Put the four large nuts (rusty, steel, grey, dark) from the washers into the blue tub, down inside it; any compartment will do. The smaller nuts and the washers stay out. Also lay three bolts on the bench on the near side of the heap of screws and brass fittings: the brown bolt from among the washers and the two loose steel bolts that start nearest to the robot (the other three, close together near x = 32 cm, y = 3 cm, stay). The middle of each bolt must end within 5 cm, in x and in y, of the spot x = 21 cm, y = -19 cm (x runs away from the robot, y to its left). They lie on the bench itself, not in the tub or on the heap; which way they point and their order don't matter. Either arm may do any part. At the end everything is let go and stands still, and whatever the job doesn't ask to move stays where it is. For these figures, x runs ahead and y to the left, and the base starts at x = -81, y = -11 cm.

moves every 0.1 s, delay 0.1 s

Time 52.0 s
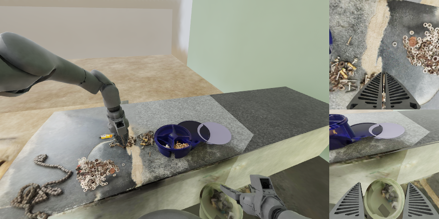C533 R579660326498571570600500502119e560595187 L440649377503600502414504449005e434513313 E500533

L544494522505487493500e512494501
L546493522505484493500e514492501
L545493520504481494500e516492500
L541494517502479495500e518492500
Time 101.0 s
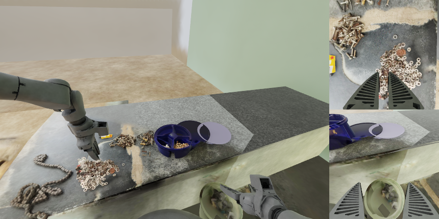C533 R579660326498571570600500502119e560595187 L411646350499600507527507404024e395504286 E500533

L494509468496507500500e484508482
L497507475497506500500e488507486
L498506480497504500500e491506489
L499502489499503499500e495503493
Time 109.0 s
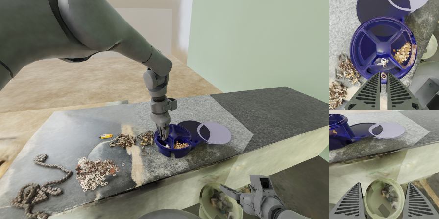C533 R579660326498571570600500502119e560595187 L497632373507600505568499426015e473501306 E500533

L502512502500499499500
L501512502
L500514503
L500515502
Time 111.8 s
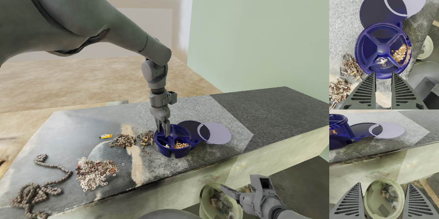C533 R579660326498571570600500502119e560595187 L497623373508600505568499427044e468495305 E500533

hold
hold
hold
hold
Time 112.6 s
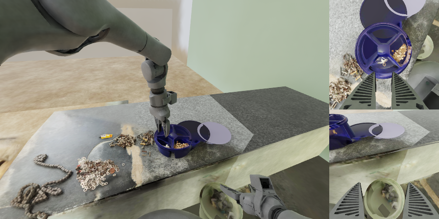C533 R579660326498571570600500502119e560595187 L496622373508600505568499427044e467495305 E500533

hold
hold
hold
hold
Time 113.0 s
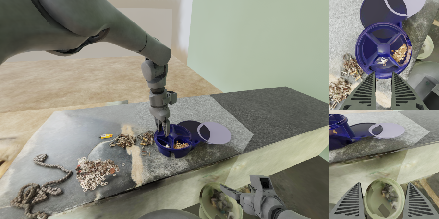C533 R579660326498571570600500502119e560595187 L496622373508600505568499426044e467495305 E500533

done
